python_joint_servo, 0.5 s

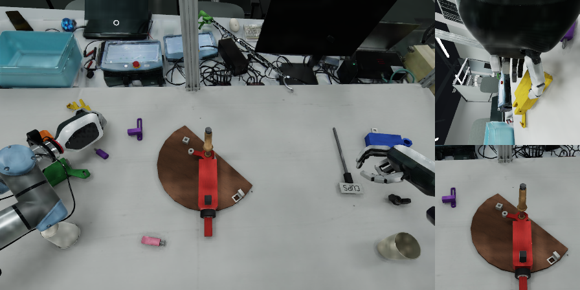R joints 40 -116 127 -193 -66 -37, 460 -505 226, 16 97 -20, 95 -21 -24, 38, tips -29 109 192, -30 162 193, -52 159 185, -19 106 114, -62 116 85. L joints -45 -114 -81 5 81 181, 767 413 55, 51 29 -81, -50 87 0, 76, tips -65 -87 184, -63 -179 187, -84 -159 173, -37 -102 119, -79 -117 77. Camera 186 -29 844, 50 -7 -86, -6 -100 5
right.servo_j([0.703, -2.021, 2.217, -3.377, -1.160, -0.647])
right.gripper.move(0.038)
right.move_thumb(-0.029, 0.109, 0.192)
right.move_index(-0.030, 0.162, 0.193)
right.move_middle(-0.052, 0.159, 0.185)
right.move_ring(-0.019, 0.106, 0.114)
right.move_little(-0.062, 0.116, 0.085)
left.servo_j([-0.783, -1.981, -1.408, 0.094, 1.417, 3.165])
left.gripper.move(0.076)
left.move_thumb(-0.065, -0.087, 0.184)
left.move_index(-0.063, -0.179, 0.187)
left.move_middle(-0.084, -0.159, 0.173)
left.move_ring(-0.037, -0.102, 0.119)
left.move_little(-0.079, -0.117, 0.077)

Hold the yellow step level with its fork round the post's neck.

right.gripper.move(0.042)
right.move_index(-0.030, 0.161, 0.193)
right.move_ring(-0.018, 0.106, 0.114)
left.servo_j([-0.784, -1.987, -1.385, 0.075, 1.417, 3.164])
left.gripper.move(0.084)
